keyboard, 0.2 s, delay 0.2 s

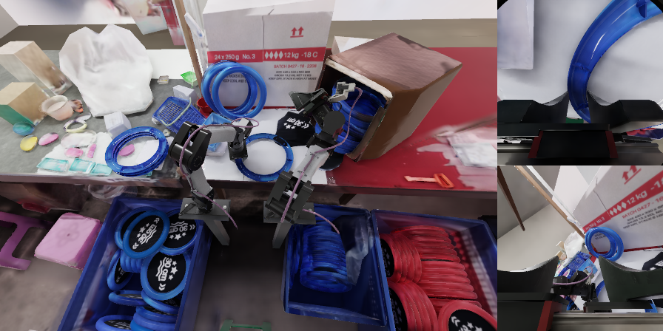R 164 485 599, -42 -28 86, 55 68 49, 86. L -81 847 568, -5 96 29, 99 1 13, 38. Camera 866, -3 85 53, 100 4 0

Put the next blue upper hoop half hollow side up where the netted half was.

L> a1 f1 s1 k1 z24
